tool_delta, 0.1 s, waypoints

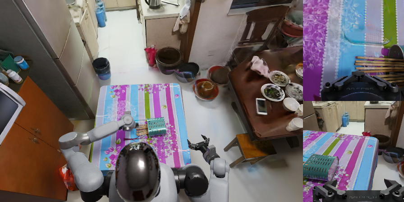R 278 1185 425, -26 56 79, 95 0 31, 102. L -148 1350 567, 10 96 28, 98 -13 11, 0. Camera 1403, -1 86 52, 100 1 0

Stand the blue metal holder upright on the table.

L450533466499500502500
